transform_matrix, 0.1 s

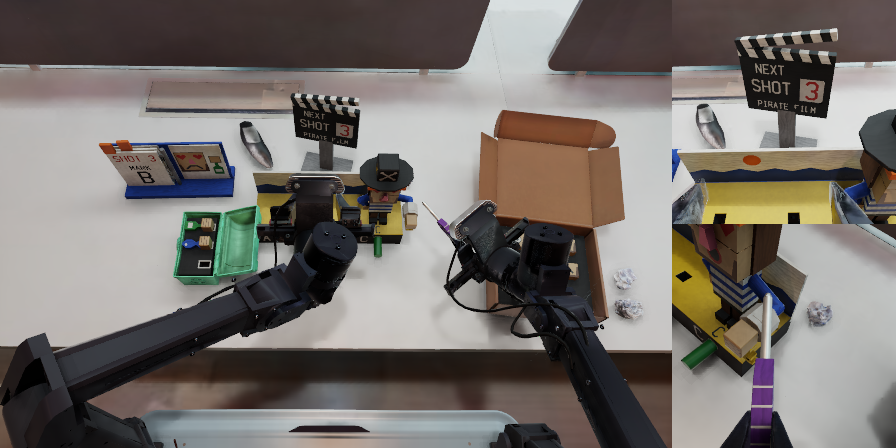R 340 -218 169, 72 44 -54, 61 -78 17, 10. L 372 18 249, 95 -1 -30, -1 -100 1, 56. Camera -2 -3 876, 46 -1 -89, 0 -100 1
right matrix: 0.345 0.605 0.717 0.340 0.444 -0.779 0.443 -0.218 0.827 0.166 -0.538 0.169; gripper: 0.010
left matrix: 0.301 -0.007 0.954 0.372 0.010 -1.000 -0.011 0.018 0.954 0.013 -0.300 0.249; gripper: 0.056

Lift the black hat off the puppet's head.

right matrix: 0.463 0.334 0.821 0.322 0.243 -0.939 0.244 -0.213 0.853 0.087 -0.515 0.134; gripper: 0.006
left matrix: 0.301 -0.007 0.954 0.372 0.009 -1.000 -0.010 0.018 0.954 0.012 -0.301 0.249
